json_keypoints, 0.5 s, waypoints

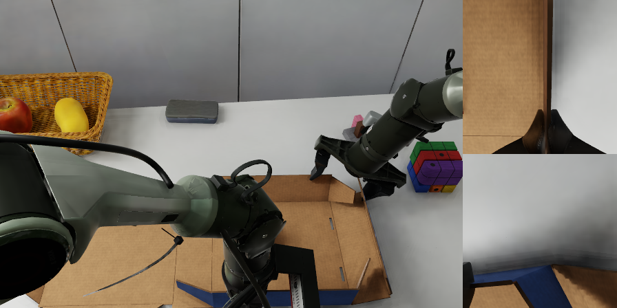R 377 -180 43, 15 30 -94, -31 -89 -33, 96. L 170 7 45, 3 0 -100, -100 3 -3, 2. Camera -85 41 652, 66 -3 -75, -5 -100 0
{"right": {"points": [359.7, -216.3, 156.0, 395.5, -128.8, 62.2, 359.5, -231.6, 23.7]}, "left": {"points": [166.8, 6.9, 165.2, 159.1, 7.7, 44.9, 181.5, 6.9, 45.6]}}

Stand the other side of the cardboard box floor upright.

{"right": {"points": [353.9, -215.5, 153.0, 386.6, -127.3, 58.6, 352.4, -231.7, 20.7]}, "left": {"points": [168.8, 7.4, 165.7, 162.2, 7.7, 45.5, 182.1, 7.4, 46.0]}}
